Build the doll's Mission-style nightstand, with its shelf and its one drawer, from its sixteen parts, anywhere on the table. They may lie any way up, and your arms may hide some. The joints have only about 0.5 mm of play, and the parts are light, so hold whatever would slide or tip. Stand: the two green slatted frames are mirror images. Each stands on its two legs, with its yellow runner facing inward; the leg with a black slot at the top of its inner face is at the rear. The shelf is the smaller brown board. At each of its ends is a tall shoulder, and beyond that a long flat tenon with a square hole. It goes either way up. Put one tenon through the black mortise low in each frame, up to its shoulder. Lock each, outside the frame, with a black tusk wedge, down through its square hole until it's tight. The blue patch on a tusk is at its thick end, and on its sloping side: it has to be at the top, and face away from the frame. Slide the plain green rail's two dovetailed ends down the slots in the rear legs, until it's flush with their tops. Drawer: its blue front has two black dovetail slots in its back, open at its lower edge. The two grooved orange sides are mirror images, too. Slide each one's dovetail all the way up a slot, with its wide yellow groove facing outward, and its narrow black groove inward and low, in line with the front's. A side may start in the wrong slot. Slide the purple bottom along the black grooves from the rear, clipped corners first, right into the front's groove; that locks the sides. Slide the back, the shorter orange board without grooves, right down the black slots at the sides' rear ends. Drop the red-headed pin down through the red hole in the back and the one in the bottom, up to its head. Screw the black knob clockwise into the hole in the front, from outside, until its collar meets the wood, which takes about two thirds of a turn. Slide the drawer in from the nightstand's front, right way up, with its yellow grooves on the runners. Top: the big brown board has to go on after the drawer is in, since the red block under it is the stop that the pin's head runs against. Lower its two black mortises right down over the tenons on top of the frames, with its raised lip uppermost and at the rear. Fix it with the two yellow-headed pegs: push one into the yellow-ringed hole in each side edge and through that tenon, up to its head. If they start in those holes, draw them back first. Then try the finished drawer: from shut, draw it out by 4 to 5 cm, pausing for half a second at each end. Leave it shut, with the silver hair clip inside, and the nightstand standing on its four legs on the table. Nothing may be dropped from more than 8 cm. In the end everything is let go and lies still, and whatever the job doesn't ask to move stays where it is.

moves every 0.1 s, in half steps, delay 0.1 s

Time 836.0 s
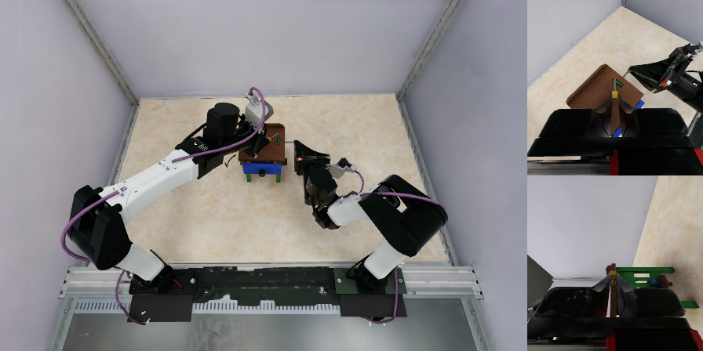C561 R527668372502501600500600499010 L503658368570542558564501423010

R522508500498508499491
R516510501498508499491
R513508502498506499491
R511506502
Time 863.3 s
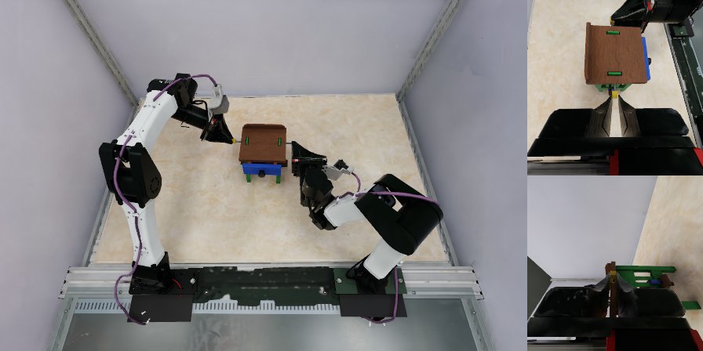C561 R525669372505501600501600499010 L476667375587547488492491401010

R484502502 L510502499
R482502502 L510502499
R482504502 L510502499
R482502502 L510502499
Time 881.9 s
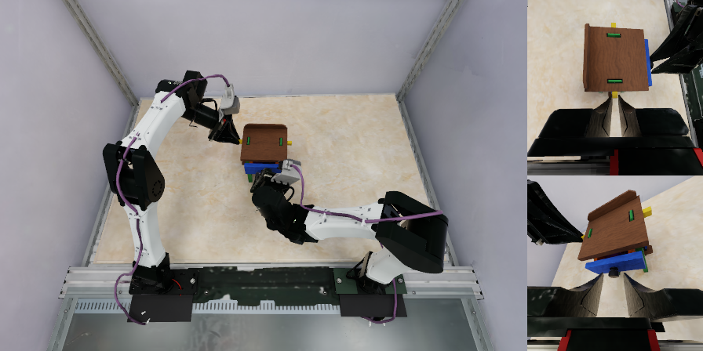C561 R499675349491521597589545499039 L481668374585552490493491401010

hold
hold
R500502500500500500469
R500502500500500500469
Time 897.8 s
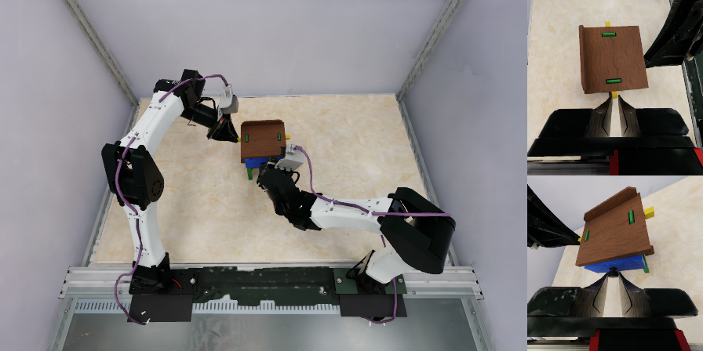C561 R500676357482527594589546504021 L480668376584553492495493400010

R498500513 L506500492
R498500513 L506498492
R498500513 L506498492
R498500513 L506500492
R498500511 L506498492
R498500511 L506498492
R498500511 L506500492
R498500511 L506498492
R498500511 L506498492
R498500511 L506500492
R498500511 L506500492
R498500511 L506498492
R498500511 L506498492
R499500509 L506498492
R499500509 L506498492
R498500511 L506500492
R498500513 L506498492
R497500515 L506500492
R498500518 L506498492
R499500519 L506498492
R498500521501500498490 L506498492
R499502516 L506498492
R498502511 L507498493
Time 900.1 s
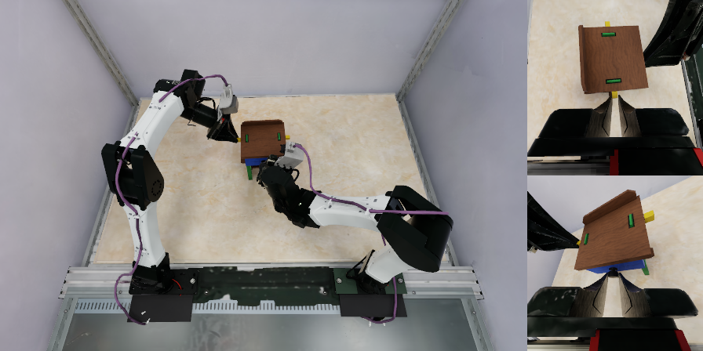C561 R500676359482527594589546504021 L480668376584553492494493400010

R498500511 L507498493
R498500511 L506498492
R498502511 L506498492
R498502511 L506498492
R498502511 L507498493
R498502511 L507498493
R498500511 L507498493495500497491
R498502511 L507498493495500497491
R496502509 L507498493495500497491
R496502509 L507498493
R498502511 L507498493
R498502511 L507498493
R498502511 L507498493
R498502511 L507498493
R496500509 L507498493
R498502511 L507498493
R496502509 L507498493
R498502503 L507498493
R497502498500500500490 L507498493
L507498493
L507498493
R497502498500500500514 L507498493
R497502498500500500514 L507498493
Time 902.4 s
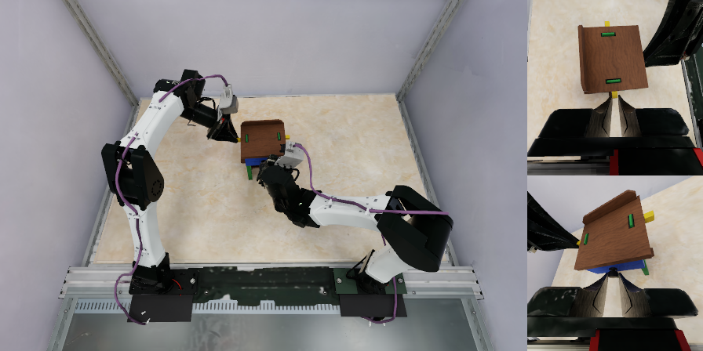C561 R500676359482527594589546504021 L480668376584553492495493400011

R497502498500500500512 L507498493
L507500497
R497496498 L504500501
R498494499 L505502503
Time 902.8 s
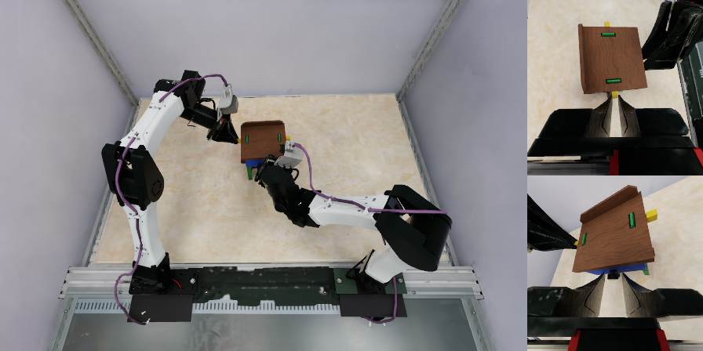C561 R500677359481528594589546504033 L480667375585552490494491401011

R500494500 L505502503
R503486495 L504502505
R505480489 L504502505
R507466478 L504502505
R508452470 L504502505
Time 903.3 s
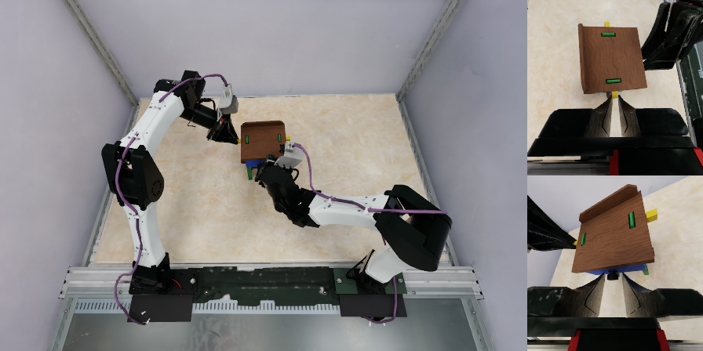C561 R500677358481529594590544504033 L480667374585552490494490401011

R508436462 L504502505
R511430462502504504500 L504502505
R511448473 L506502506503498499515
R510466485 L506502506503498499515
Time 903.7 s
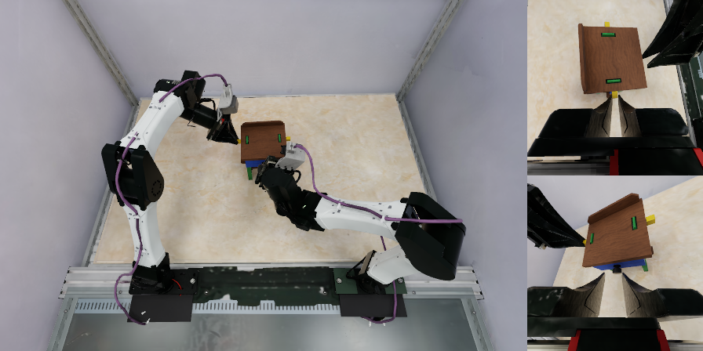C561 R500670354480528594589545505033 L480667374585552490494490401011

R510484492 L504502508503498499514
R508488496 L502492518509498497500
R505484496 L499484526512496493500
R502482497 L499484526513498494500
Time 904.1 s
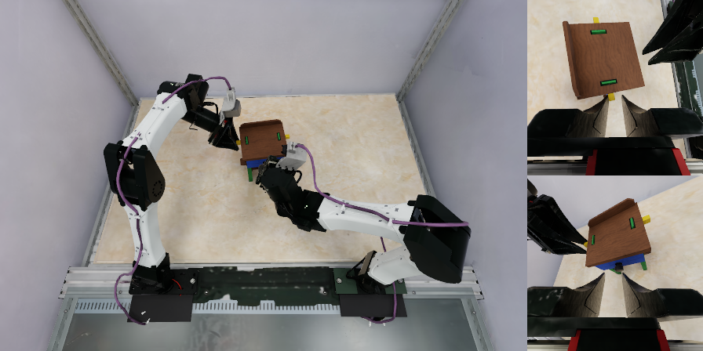C561 R501670353482529594590544504033 L481670371583554486494485401025

R502480497 L499484526513498494500
R499480497504500505500 L491480525513498494500
R500486500 L482474527513498494500
R500494500 L472468524511498495500
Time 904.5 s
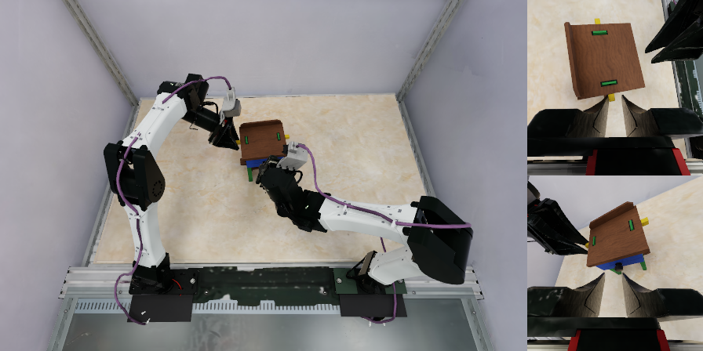C561 R502668352482528594589545504033 L481669372583554487494486401025

L466464523511498495500
L464472514508500496500
L475488505
L482492502
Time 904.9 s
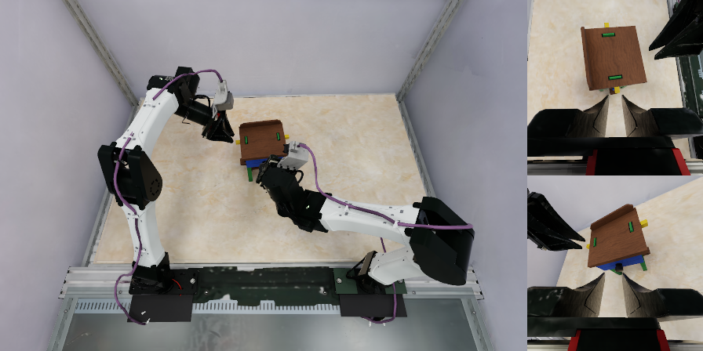C561 R502667352482528594589546504033 L476664375584554492497491400025

L484492502501506496500
L484488506501504496500
R500504500 L479488505
R500506500 L481488504
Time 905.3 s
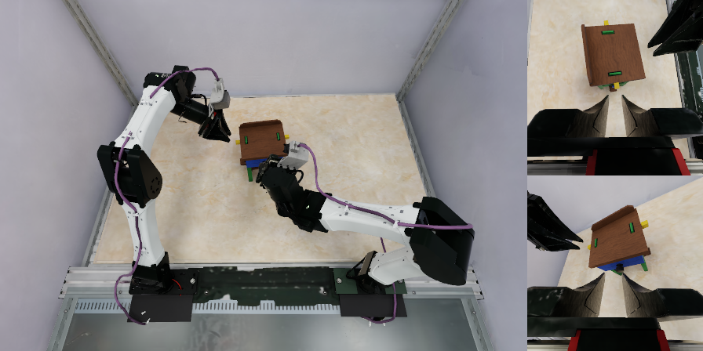C561 R501666352482527595588547504033 L474663376584554492496490401025

R500506500 L483488501
R501508498 L489492502501504496500
R501508498 L494496501501504496500
R501508498 L499498502502504494500
